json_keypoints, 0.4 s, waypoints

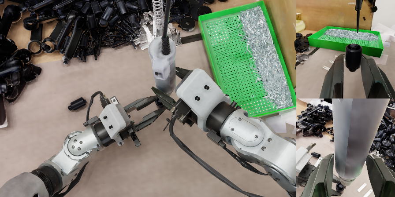R 318 26 211, 56 75 -34, 80 -60 0, 38. L 306 43 81, 53 -85 -1, -85 -53 1, 19. Camera 142 8 852, 22 7 -97, 6 -100 -6
{"right": {"points": [250.1, -63.8, 251.9, 294.6, 43.8, 211.0, 340.9, 9.1, 210.9]}, "left": {"points": [242.2, 144.6, 82.1, 288.9, 32.3, 80.9, 322.2, 53.0, 80.4]}}

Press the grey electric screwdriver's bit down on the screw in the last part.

{"right": {"points": [246.5, -58.3, 247.7, 304.8, 40.5, 210.9, 321.4, 28.5, 210.7]}, "left": {"points": [242.4, 144.9, 82.0, 297.2, 37.7, 80.6, 314.2, 48.2, 80.3]}}
